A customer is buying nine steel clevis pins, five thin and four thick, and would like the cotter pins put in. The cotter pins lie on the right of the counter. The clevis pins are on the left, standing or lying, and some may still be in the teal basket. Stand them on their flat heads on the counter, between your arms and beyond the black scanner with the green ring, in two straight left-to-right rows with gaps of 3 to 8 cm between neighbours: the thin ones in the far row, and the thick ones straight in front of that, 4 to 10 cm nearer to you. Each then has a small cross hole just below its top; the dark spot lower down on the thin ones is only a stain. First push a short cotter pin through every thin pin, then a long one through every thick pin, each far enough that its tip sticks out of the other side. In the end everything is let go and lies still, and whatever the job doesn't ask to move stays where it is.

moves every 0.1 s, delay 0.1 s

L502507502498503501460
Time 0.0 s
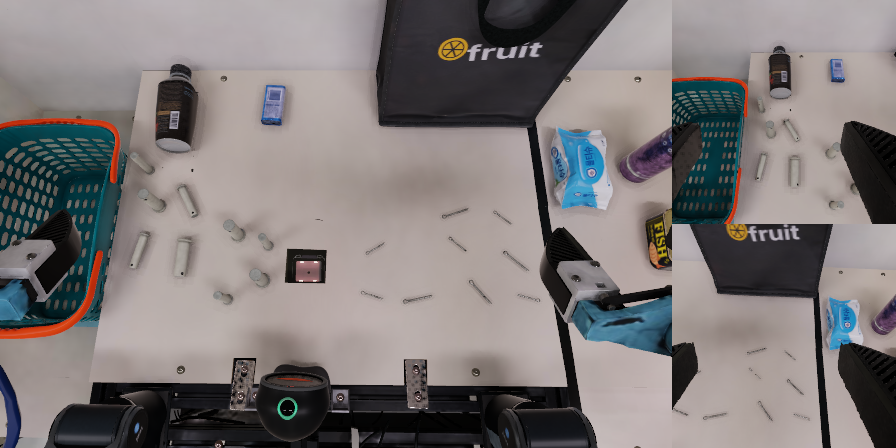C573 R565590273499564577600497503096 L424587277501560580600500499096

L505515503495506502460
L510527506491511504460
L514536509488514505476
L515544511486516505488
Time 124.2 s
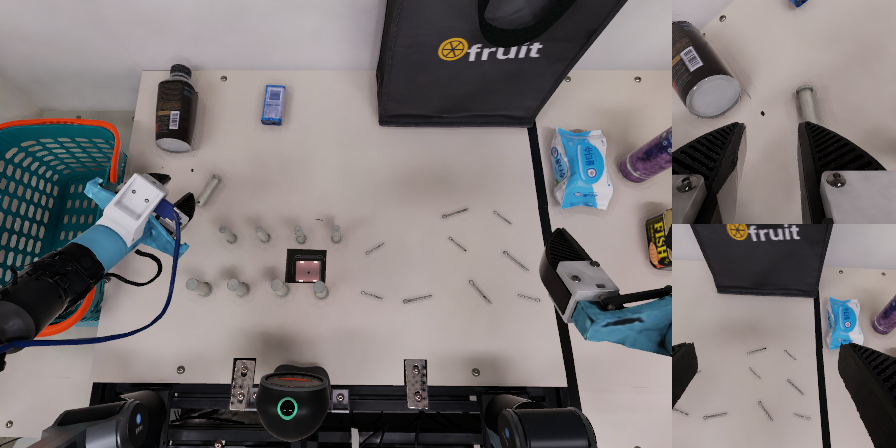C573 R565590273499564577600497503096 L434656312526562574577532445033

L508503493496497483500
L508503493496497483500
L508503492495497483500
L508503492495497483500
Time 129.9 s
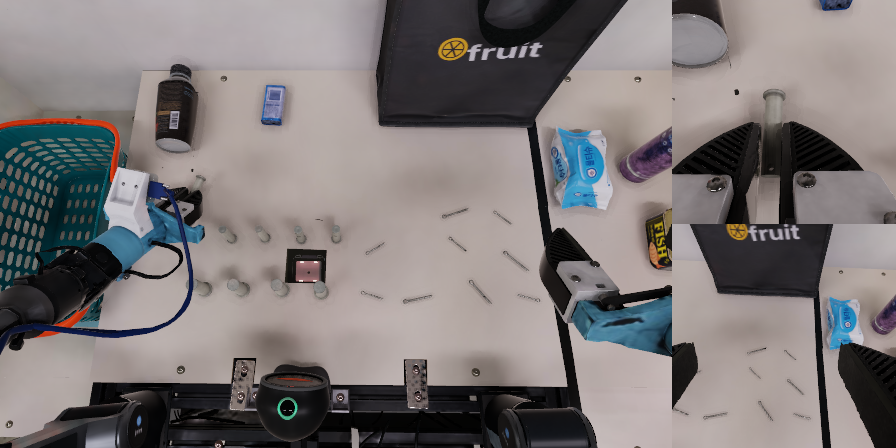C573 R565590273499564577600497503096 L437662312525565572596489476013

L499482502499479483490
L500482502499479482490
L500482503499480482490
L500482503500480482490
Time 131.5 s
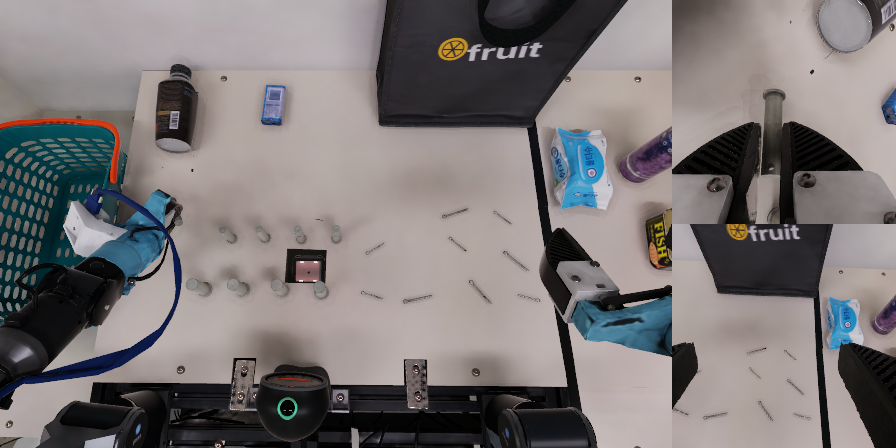C573 R565590273499564577600497503096 L430660302504576565547442566013

L504481507502482481490
L504481507502482481490
L504481507503482481490
L503481508503481481490
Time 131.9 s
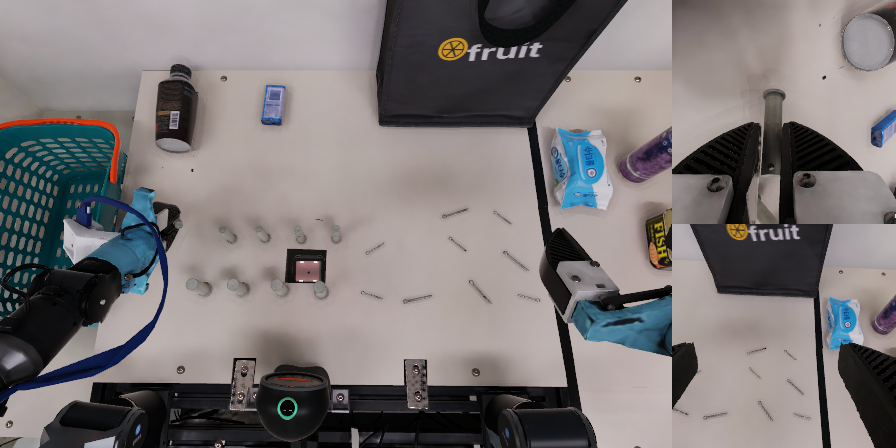C573 R565590273499564577600497503096 L431660300504579561521440577013

L502481508503481481490
L501482508502480481490
L501482508502481481490
L500482508502480481490
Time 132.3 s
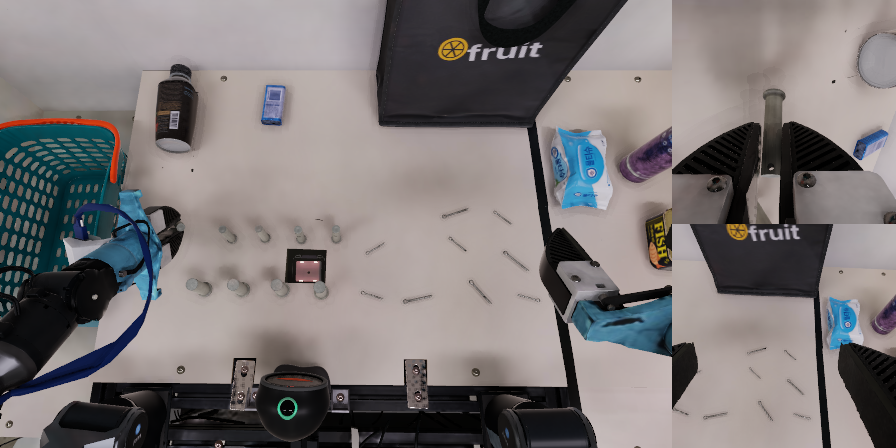C573 R565590273499564577600497503096 L432659297508582557493443582013

L501483508502480481490
L500483508502480482490
L500483508501480482490
L500484508501480482490
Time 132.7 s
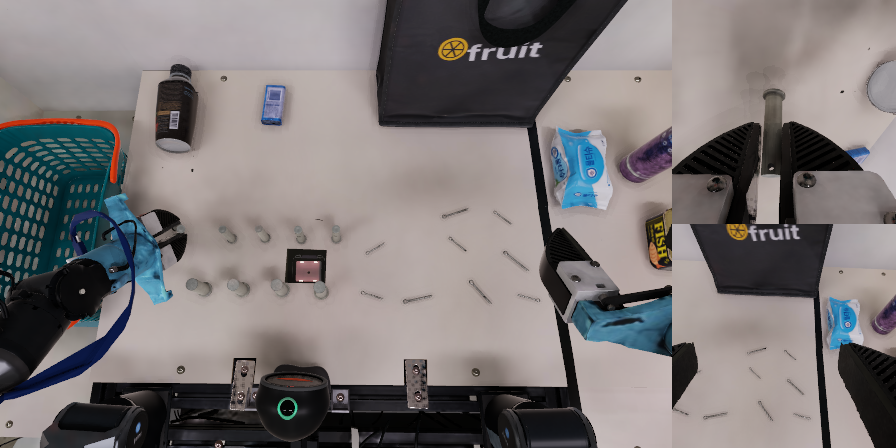C573 R565590273499564577600497503096 L433659294512584554465453581013

L500484508501480482490
L500485508501480482490
L500486508501480482490
L500486508501480482490
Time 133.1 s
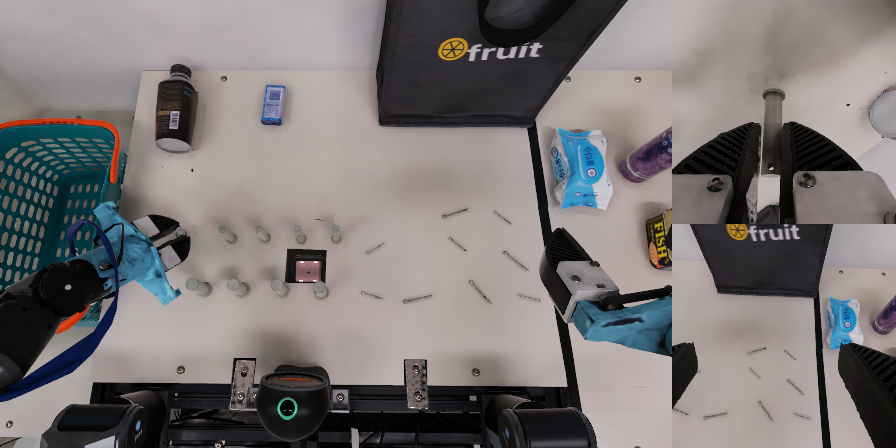C573 R565590273499564577600497503096 L435659292518584550442468575013

L500487508500480482490
L500490506499480482490
L500493505499480482490
L500496505498480482490
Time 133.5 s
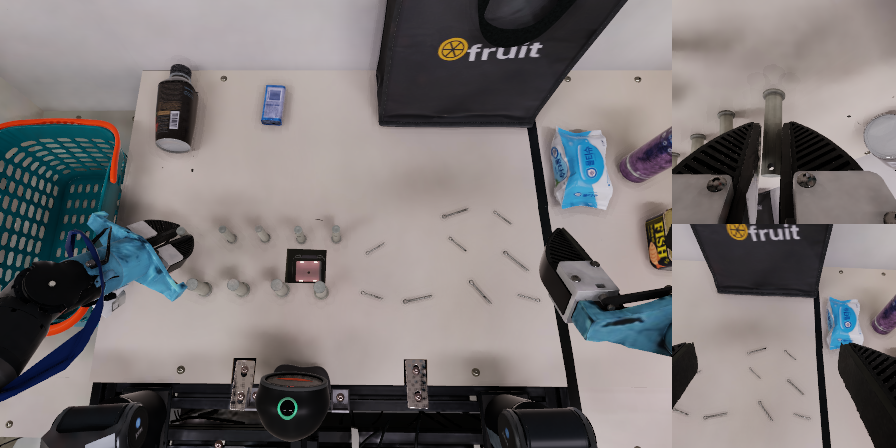C573 R565590273499564577600497503096 L437658291525583549423486563013

L499501506500485487490
L497504507501489492490
L495507508502493497490
L492507509503494499490
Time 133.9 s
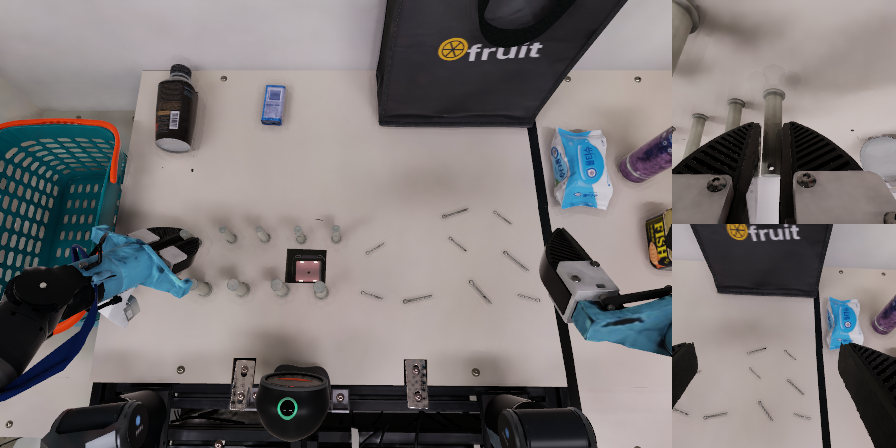C573 R565590273499564577600497503096 L439659289532581549415502552013

L490504510503495501490
L489503510503495502490
L489505510503495503490
L489507510503495503490
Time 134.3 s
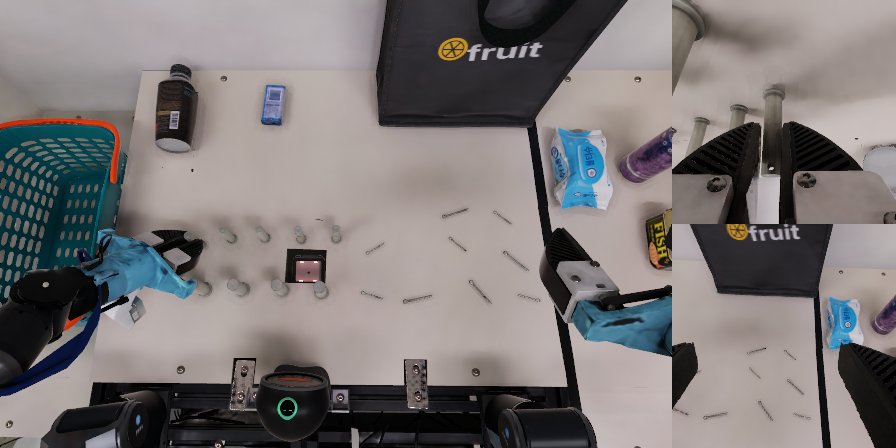C573 R565590273499564577600497503096 L440662289533580549414504551013

L489506510503496503490
L489503510503496503490
L489501508503496503490
L489501507502496503490
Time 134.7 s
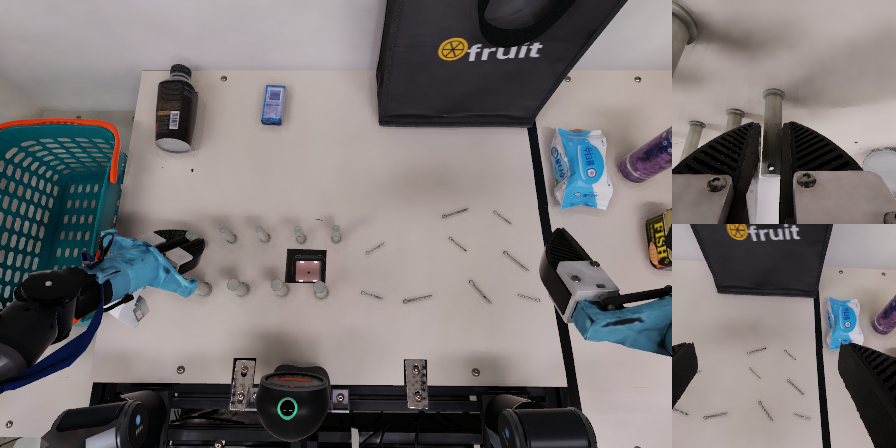C573 R565590273499564577600497503096 L440663290533580550414504550013

L489501507502496504490
L488501507502496504490
L489501506502497503490
L491501505501497503490
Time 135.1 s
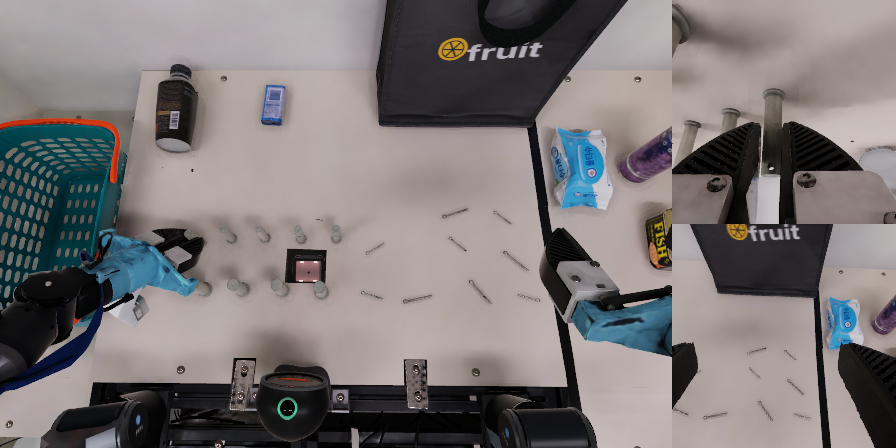C573 R565590273499564577600497503096 L439663291532580552413503549013

L494501503501498502490
L496501502
L497501501
hold
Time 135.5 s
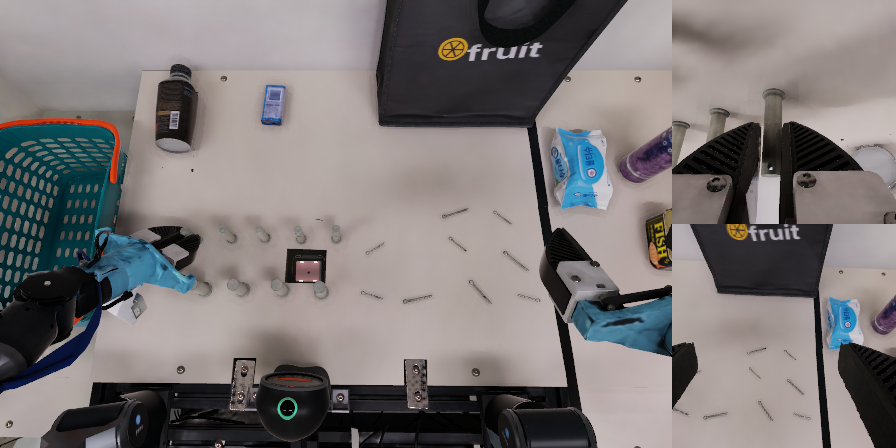C573 R565590273499564577600497503096 L437663292529579553412501547013

hold
hold
L500501500500500500521
L500501500500500500521
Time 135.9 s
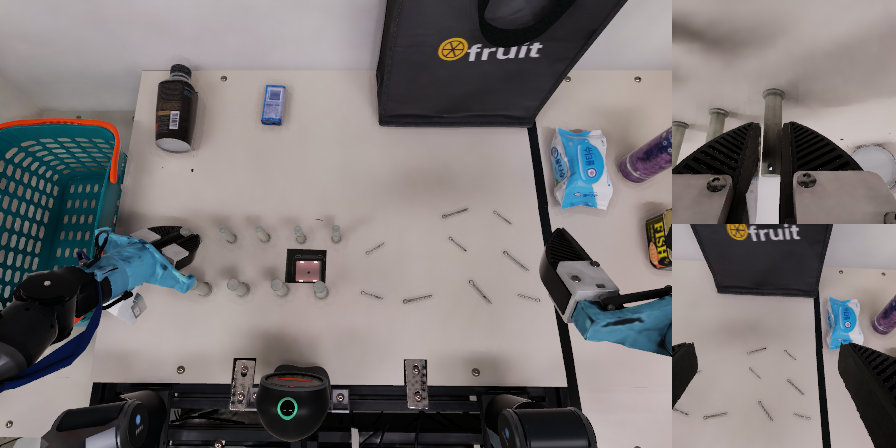C573 R565590273499564577600497503096 L437663292529579553412501547014

L500500500500500500516
hold
L501498500
L501498500
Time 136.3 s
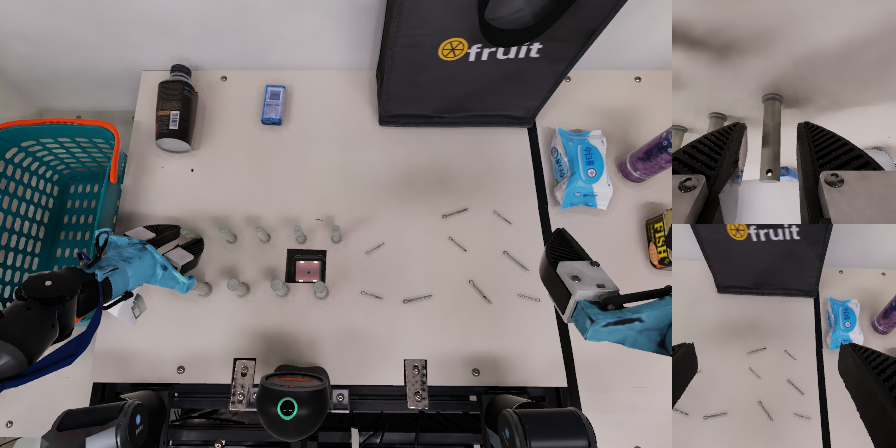C573 R565590273499564577600497503096 L437664292529580553412501547032

L501498501
R501505500499503503460 L499493499
R502509500497505505460 L498488497501501501500
R503517501495509510460 L497480494
R504522501493513513460 L497474491500501500500
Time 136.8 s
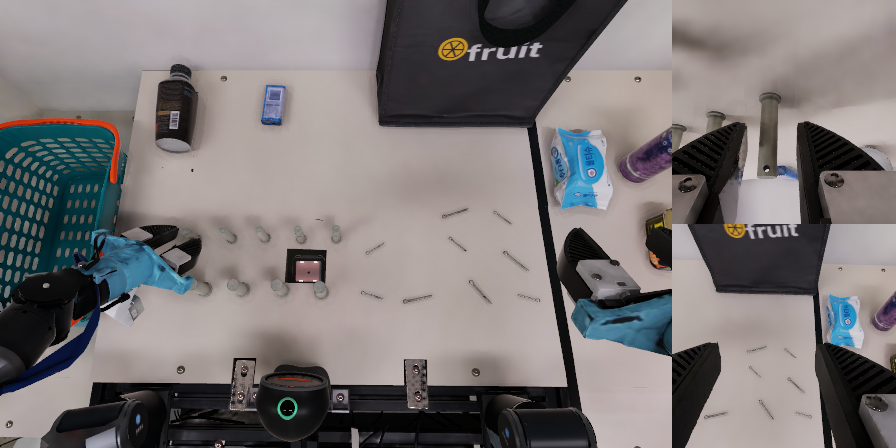C573 R566591273500565576600499501058 L436662291528580553412500547032

R504528502491515515465 L497474490502507503500
R504530502490516516480 L497477489505513507500
R505531501490518516494 L498484490507519511500
R505531501490518516500 L499487492509522513500
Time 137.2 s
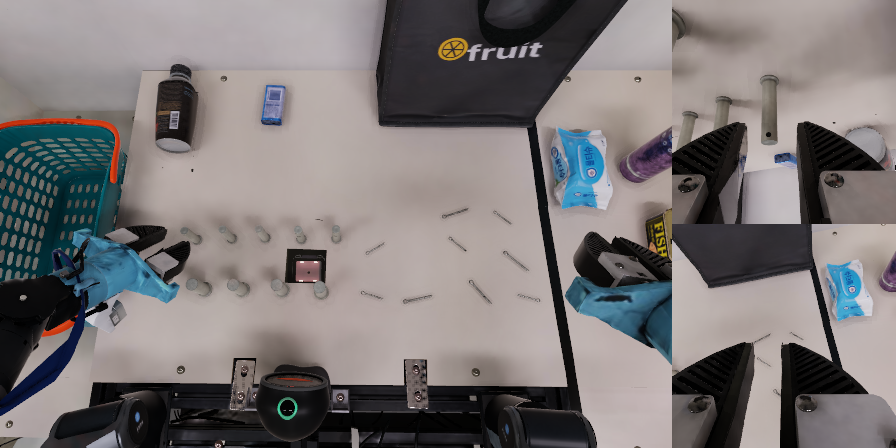C573 R567599274502571570598514484018 L434656288528580554415495552032

R505530501490519516500 L500490494509523513500
R505530501490519515500 L500491495510523514500
R504530500490519515500 L501492496510523513500
R505530499490519514500 L502492496511522513500
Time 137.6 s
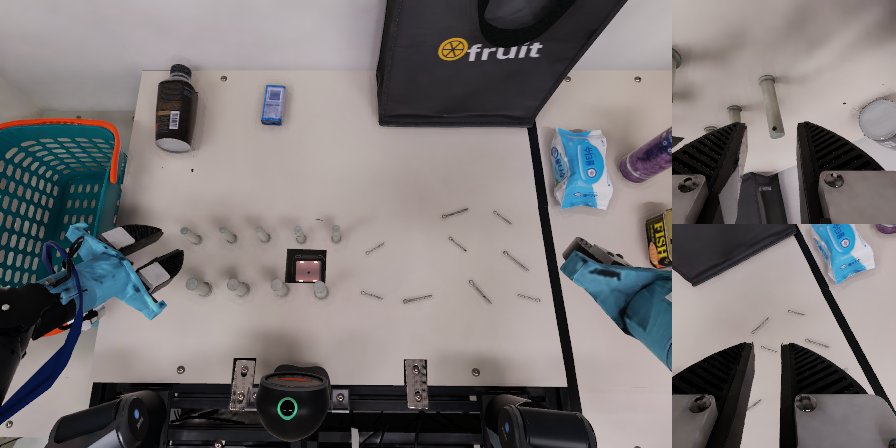C573 R569608274503579562589526462017 L433653286529579554432478569032

R506530499490520513500 L503494496511522513500
R505530499489520513500 L503495496511522513500
R505529500490521513500 L503496495511521513500
R506529499490521512500 L503496495511521513500
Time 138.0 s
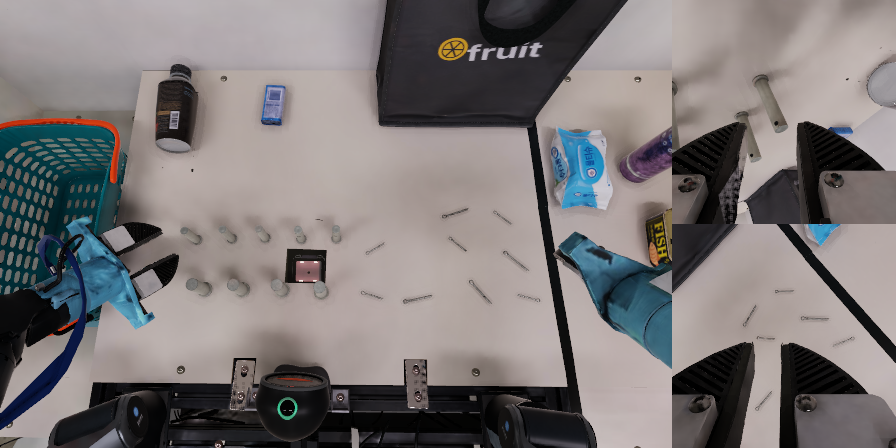C573 R570617274503586552574533441017 L432652286530577556454460579032

R506529499490521511500 L504496496511521513500
R506529499491521511500 L504496496511521513500
R506529499491522510500 L504496496511521513500
R506530498491522509500 L504496496511521513500
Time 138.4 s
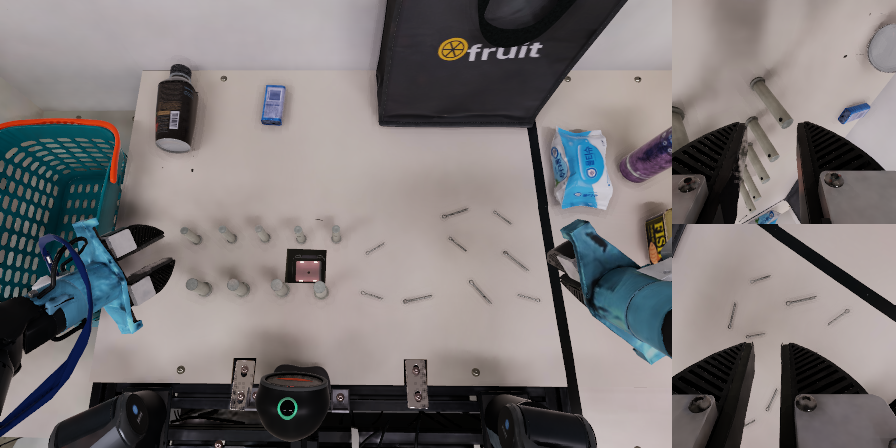C573 R572626273503591541554533423017 L432651285531575558478446581032

R506530498491523509500 L504497497512521514500
R507530498491523508500 L504496497512521514500
R508530497491523507500 L504496497512520514500
R509531497491523506500 L504496497512520514500
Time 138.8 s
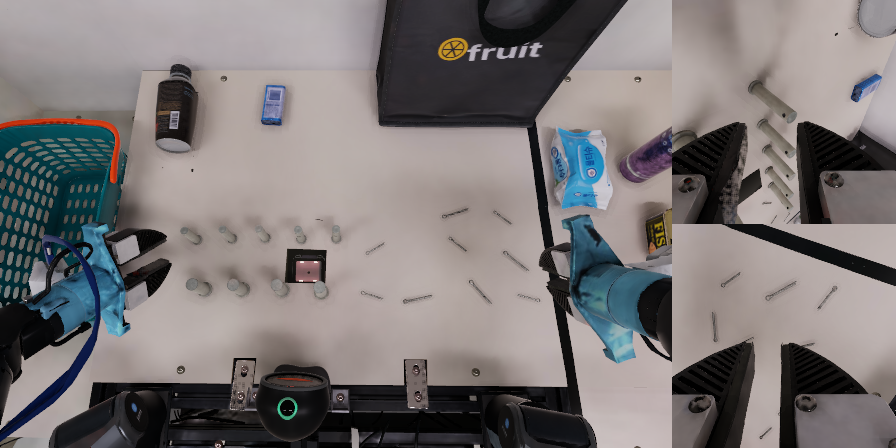C573 R573635273502595531530529409017 L432651284533573560505435576032

R509532496491523506500 L504497497513520514500
R509532495491524506500 L504496497513520514500
R508533495491523505500 L505496497513520515500
R507534495491523504500 L505496497513520515500
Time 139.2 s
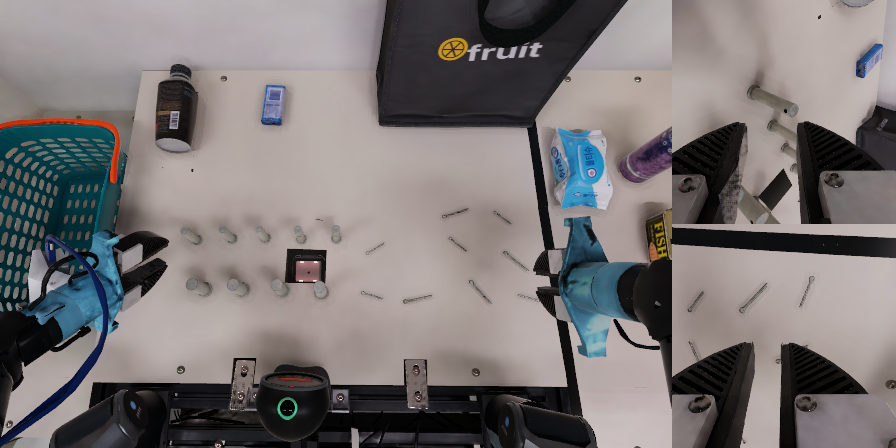C573 R575645272502598520505520402017 L432651284533571562531429564032

R507533495492521503500 L505496497513519515500
R507531495493518502500 L505496498513518514500
R506522496495513501500 L505496499510513510500
R505519496497509501500 L504496499508511508500
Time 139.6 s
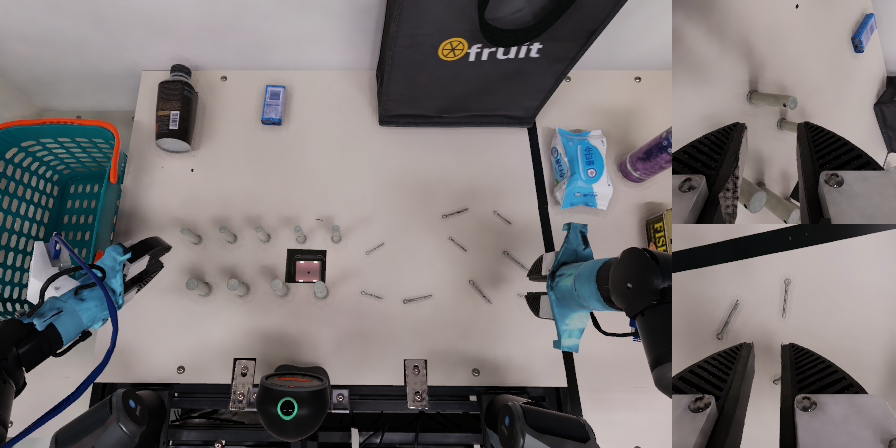C573 R576655271501599512482512402017 L432650283534568565553429547032

R504517497497507500500 L504496499507510507500
R503517496497505500500 L504496499507509507500
R503516496497505500500 L505496499506508506500
R502513496498503500500 L505496499505507504500
